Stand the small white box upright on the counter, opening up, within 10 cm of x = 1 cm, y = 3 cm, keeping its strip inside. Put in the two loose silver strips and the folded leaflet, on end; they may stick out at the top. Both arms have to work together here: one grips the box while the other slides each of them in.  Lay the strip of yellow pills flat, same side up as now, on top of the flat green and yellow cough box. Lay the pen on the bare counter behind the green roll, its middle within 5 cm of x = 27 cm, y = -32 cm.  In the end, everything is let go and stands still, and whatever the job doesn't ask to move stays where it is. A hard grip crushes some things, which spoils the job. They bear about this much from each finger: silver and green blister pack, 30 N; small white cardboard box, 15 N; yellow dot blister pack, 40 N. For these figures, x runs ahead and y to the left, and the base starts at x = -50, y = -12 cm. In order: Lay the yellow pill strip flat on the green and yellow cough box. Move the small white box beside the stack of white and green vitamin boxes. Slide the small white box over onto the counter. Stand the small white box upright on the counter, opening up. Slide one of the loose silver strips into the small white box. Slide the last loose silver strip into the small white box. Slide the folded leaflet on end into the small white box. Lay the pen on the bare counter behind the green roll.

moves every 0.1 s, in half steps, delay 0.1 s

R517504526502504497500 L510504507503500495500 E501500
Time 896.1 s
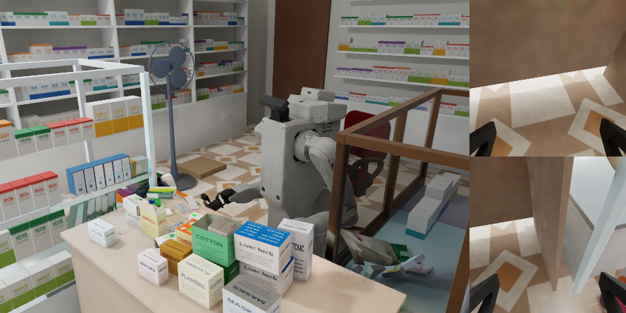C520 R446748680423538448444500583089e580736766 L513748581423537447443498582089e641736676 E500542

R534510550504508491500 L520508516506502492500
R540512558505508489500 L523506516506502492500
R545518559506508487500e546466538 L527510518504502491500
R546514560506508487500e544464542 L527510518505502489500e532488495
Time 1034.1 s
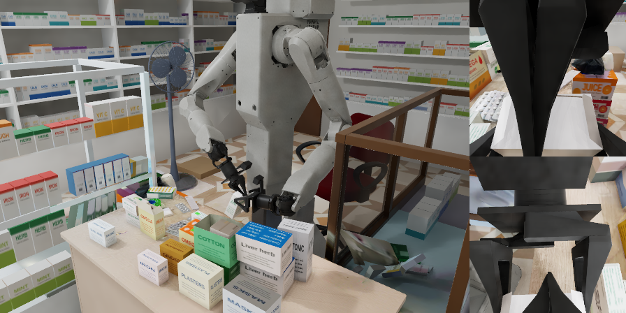C520 R511665584555572457443495418000e446604708 L504669590416511553554504584069e612618637 E500566

R499506504
R499506504 L500496500
R499506504
R499506504
R499504504
R499504504
R501504503
R501504503
R499504504
R499504504
R502494504
R502484504
R501474506500500500500
R496466507498498496500
R485460512494498491500 L502504497
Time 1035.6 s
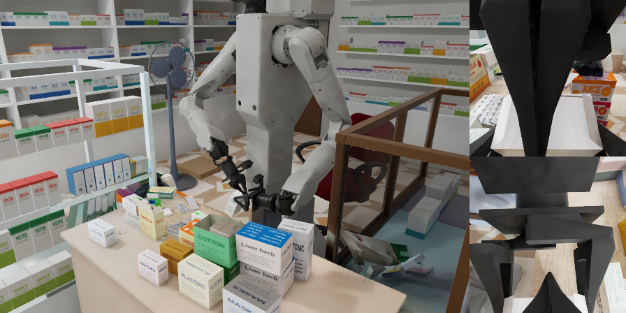C520 R512664585554572457443495418000e446603709 L503668591416509554554504584069e612618637 E500566

R477454514490498486500 L502508497
R469452515488500482500 L503506499
R466452516486500481500 L502504501
R470464521488500482500 L503504502
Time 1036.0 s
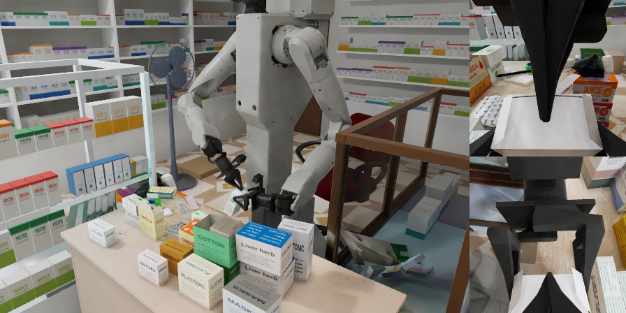C520 R507659588560566454443495418000e443602715 L503667591416509553554505584069e612618637 E500566

R476472518490498486500 L503506502
R480476513493498488500 L504506501
R488476504494498491500 L504504501
R488476500493500493500 L504504501
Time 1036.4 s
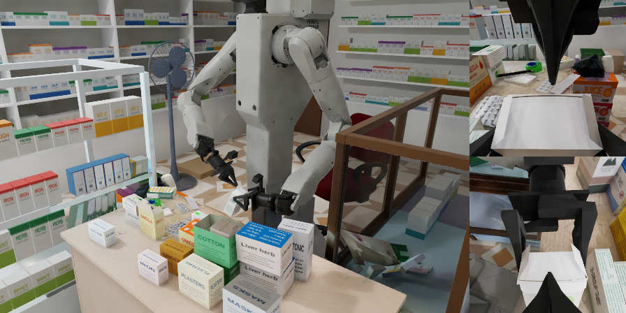C520 R501657593565559452443496418000e442600722 L503667591416509553554505584069e612618637 E500566

R493476500493500493500 L503506502
R492476502494498491500 L503506502
R488478504495498492500 L503504502
R484478502494500494500 L504504501
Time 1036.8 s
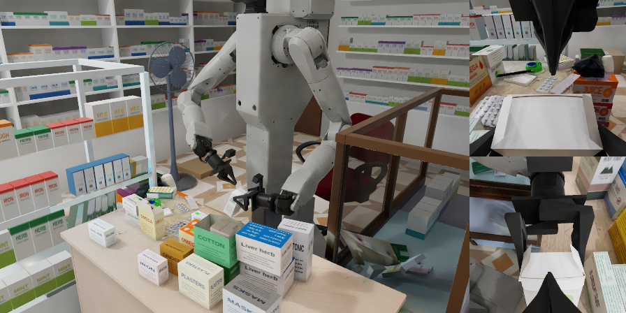C520 R501656594567555451443496418000e442600724 L503667591416509553554505584069e612618637 E500566

R486478500493500493500 L504504501
R494478498494500494500 L503506502
R498482496 L503506502
R502480494 L503504502
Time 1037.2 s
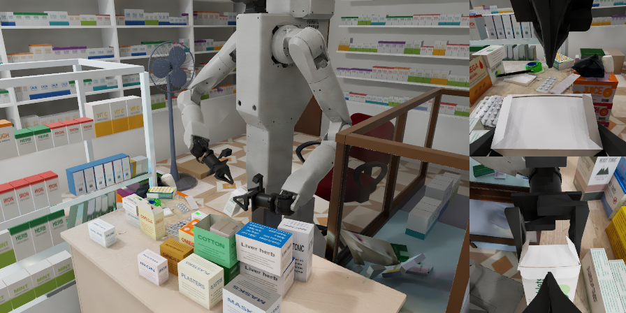C520 R498656595568553450443496418000e441600726 L503667591416509553554505584069e612618637 E500566

R502478494 L503504499
R503478492 L503502499
R502480494 L502500501
R502480494
R503478492
R500478493
R501478491
R501478491
R500480493
R501478491
R501478491
R500486493501498506540
R499496494506498513540
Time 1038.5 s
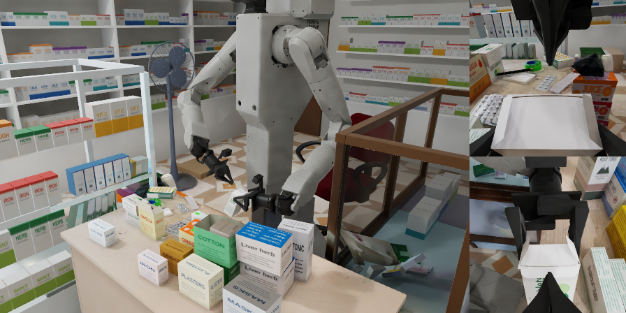C520 R498656595568554450442496418005e441600726 L503668591416509554554504584069e612618637 E500566

R497498493507500514540
R499494490506500513540
R503492485502498508536
R508490484499498504522
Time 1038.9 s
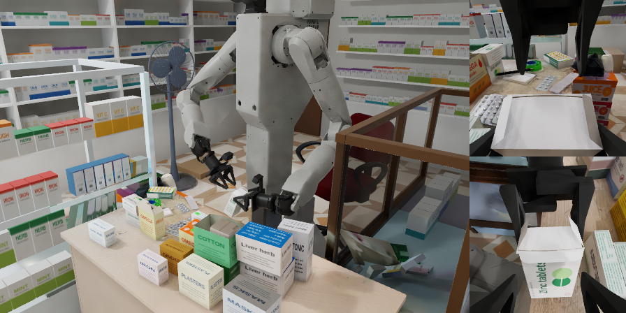C520 R496660597562564454442497418064e440599725 L503668591416509554554504584069e612618637 E500566

R507486486497498501507
R507490486497498501500
R507492486499500502500
R507488486
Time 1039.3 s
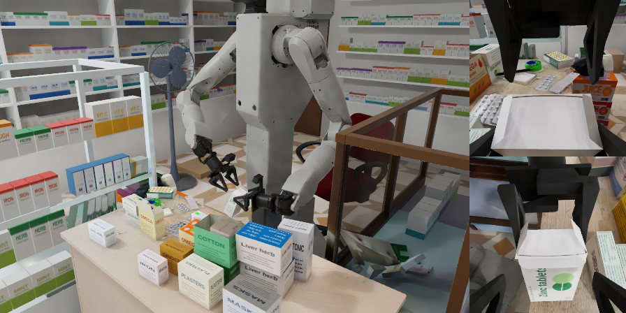C520 R498662596561565455443497418077e441599723 L503668591416509554554504584069e612618637 E500566

R506484487
R505484489
R504482491
R504482491
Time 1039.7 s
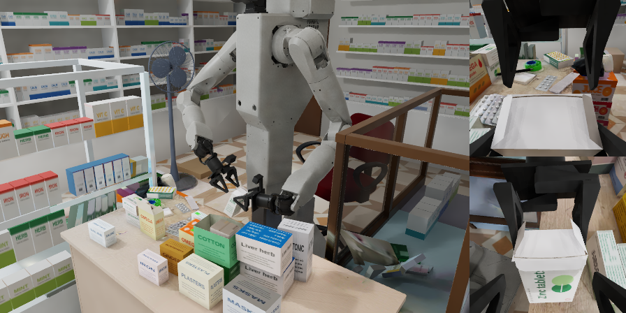C520 R498663595560566455442497418077e441600722 L503668591416509554554504584069e612618637 E500566

R504482491
R504482491
R503484492
R501488496
R499492497
R501494498
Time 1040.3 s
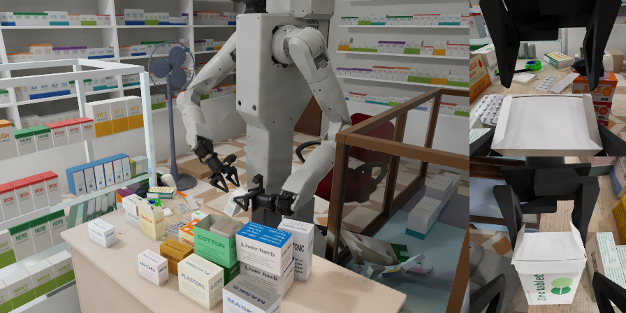C520 R499662594560566455443496418077e441600721 L503668591416509554554504584069e612618637 E500566

R498496499
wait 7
R505498496501500503500
R510498492
R514498490502498504500
R517498489
R517500489502500504500
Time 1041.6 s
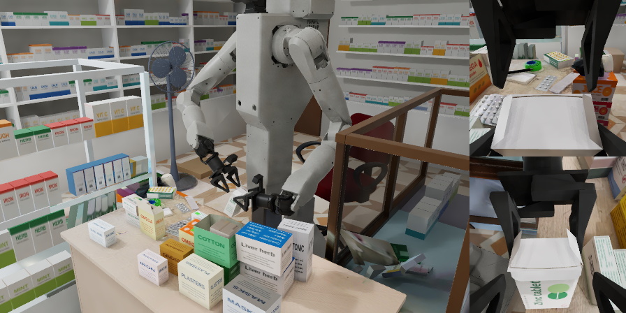C520 R500661593560566455443496418077e441600720 L503668591416509554554504584069e612618637 E500566

R515502491
R514504493502500504500
R514502493502498504500
R512502496
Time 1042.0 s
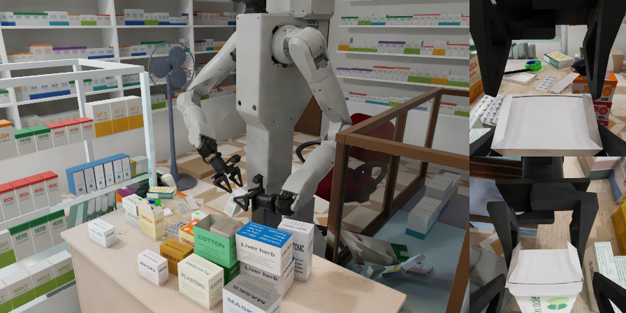C520 R502661591559568456443495418077e442601717 L503668591416509554554504584069e612618637 E500566

R504500498
hold
hold
hold
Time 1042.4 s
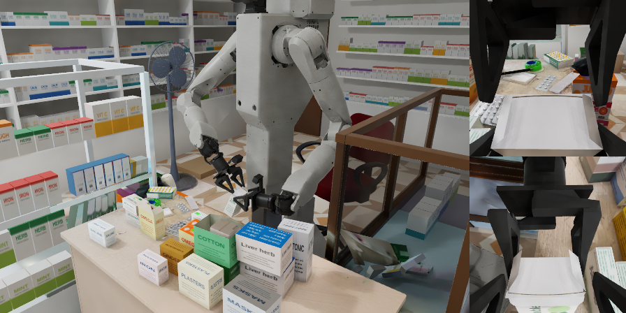C520 R504661590559568456444495417077e442601716 L503668591416509554554504584069e612618637 E500566

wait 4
R500498500502500501495
R500498500500500500495
R500498500500500500495
R500498500500500500495
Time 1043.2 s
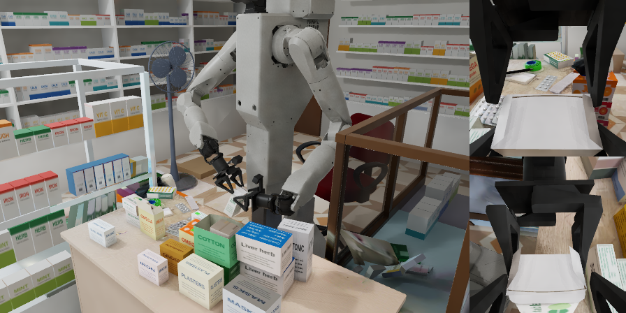C520 R503662590558569457444495417073e442601716 L503668591416510554554504584069e612618637 E500566

R501496498500500500495
hold
hold
hold
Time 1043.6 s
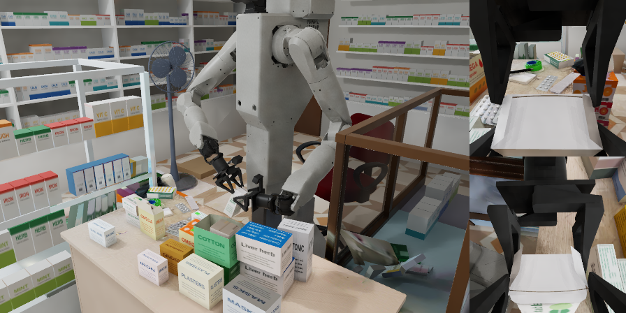C520 R503662590558569457444496417069e442601716 L503668591416509553554505584069e612618637 E500566

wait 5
R500496500
R503494499
R503494499
R500494500
R500494500
R501492498
R503492499
R503492499
R503492499
